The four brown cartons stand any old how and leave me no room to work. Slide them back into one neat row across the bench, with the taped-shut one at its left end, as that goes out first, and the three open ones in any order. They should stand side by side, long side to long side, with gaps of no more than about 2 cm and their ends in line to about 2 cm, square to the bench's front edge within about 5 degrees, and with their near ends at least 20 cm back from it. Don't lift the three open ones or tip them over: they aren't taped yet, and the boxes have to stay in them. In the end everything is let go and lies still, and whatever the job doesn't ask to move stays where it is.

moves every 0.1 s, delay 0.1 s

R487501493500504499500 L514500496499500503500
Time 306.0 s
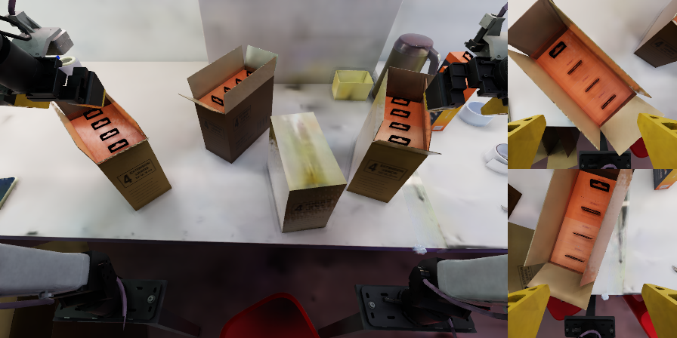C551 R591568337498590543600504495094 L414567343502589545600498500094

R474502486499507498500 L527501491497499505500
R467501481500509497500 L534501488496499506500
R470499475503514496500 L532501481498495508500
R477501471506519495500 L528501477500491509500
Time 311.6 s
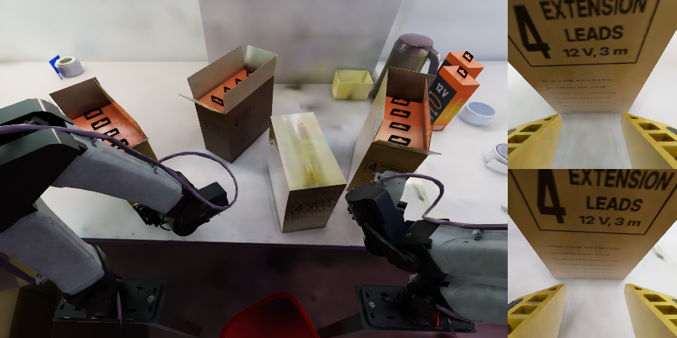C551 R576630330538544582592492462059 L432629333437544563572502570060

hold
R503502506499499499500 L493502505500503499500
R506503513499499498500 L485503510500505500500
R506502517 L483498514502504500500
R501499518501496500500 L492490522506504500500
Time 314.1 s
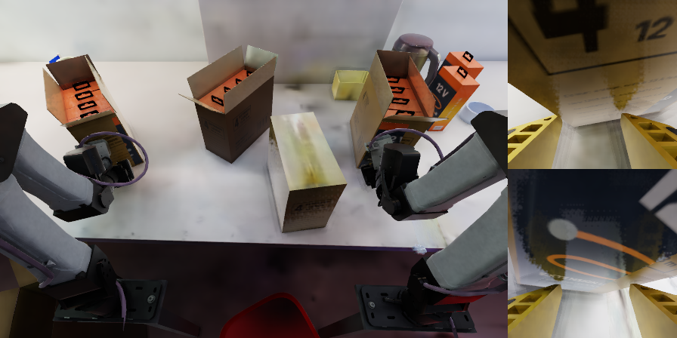C551 R595631360541542581583445487069 L391634360464551578592504539060

R489476528511491502500 L511483502508507502500
R489483512508493501500 L514479492508507502500
R491489499506496501500 L517473485510507502500
R489486489506496501500 L500468491510503496500
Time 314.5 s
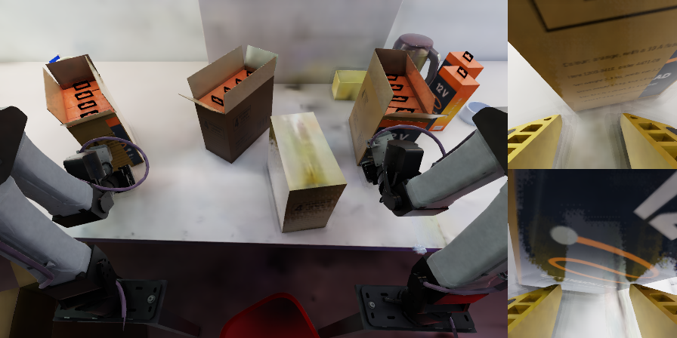C551 R595630362538541583583445489069 L393636355466554577592504538060

R488483479506497501500 L485472496507500488500
R489484485505499509500 L475480498503498482500
R491491494502501517500 L477485500500498478500
R492500498498503524500 L486487503499501475500
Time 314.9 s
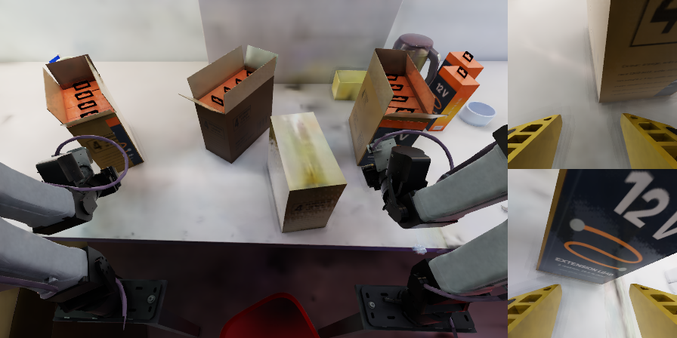C551 R592626356535539585585448490069 L385632349465557574589495546060

R489507498495503527500 L490487503499501474500
R487506499495503529500 L493486503500501474507
R484505499495503530500 L495485503500500474507
R482504497495503531505 L496483504500499474507
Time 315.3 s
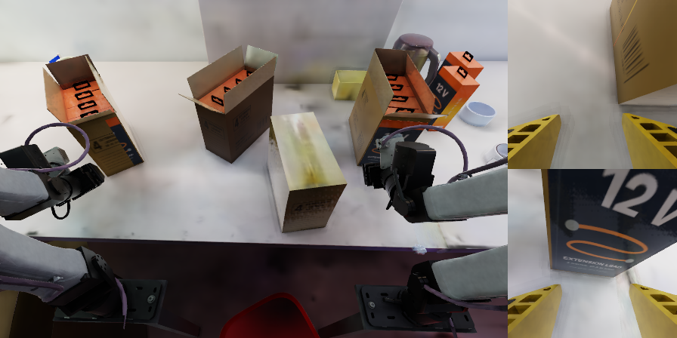C551 R590628355527550582594467488069 L377632345475570567581478554065

R480503496495504531505 L496483506500499474500
R478501496495504531505 L497486505500498474505
R478500496495505531500 L498488504499498474500
R477498497495505531500 L499487505500497474506
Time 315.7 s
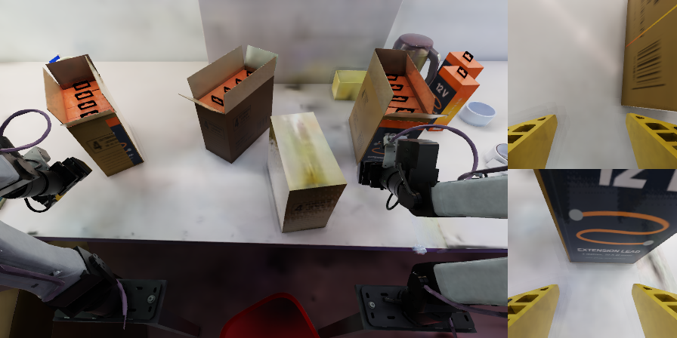C551 R586630352516561578599493486075 L373631343488579560569463562072

R477497497495506531500 L498486507500496474505
R476495497494506531505 L499485508500496475506
R475493497494506530505 L499486508500495475500
R474492498494506530505 L499486510500495475505
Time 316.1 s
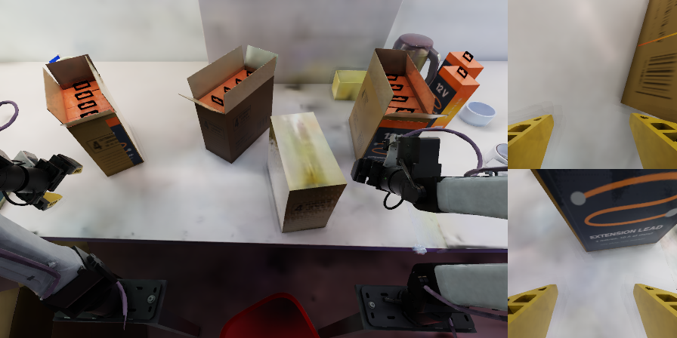C551 R580631350503568573596518479079 L371631342504585552553454571079

R474491498494507530500 L499487511500494474500
R473491498493507530500 L499487513500493474506
R473489498492507529500 L499487514500493474500
R473488499492507529505 L499487517500492474506
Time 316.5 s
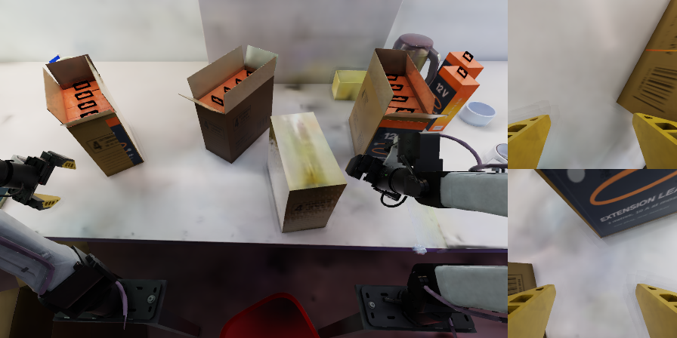C551 R574631348490573568587540470082 L369631342520586546534450579085

R473487500491507529505 L498487519500491475500
R472487499491507528505 L498488523500490475505
R472487499490507528500 L498488526500490474500
R472488499489507527500 L497488531500489474500
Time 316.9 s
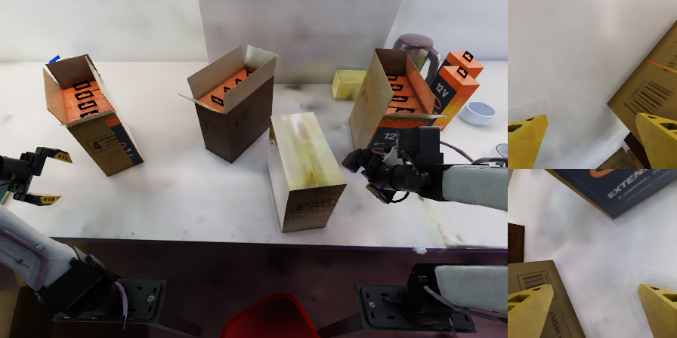C551 R568629346477575562571557459088 L367631346535584542515450585092

R471489499488506527500 L497488535499488473500
R471490500486506527500 L499488542499488473500
R471492499485505527500 L501488547498487473500
R473492499486505525500 L506489552499488474500
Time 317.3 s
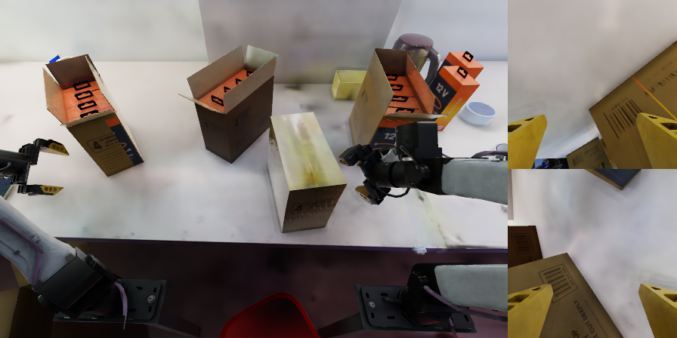C551 R561627346463574556553566447089 L363632354548577542495455589093

R475492499487504523500 L511489552499489475500
R478492500489503520500 L512488546499490477500
R480492502489503518500 L513488540500491480500
R482492502490502517500 L513488533501492482500
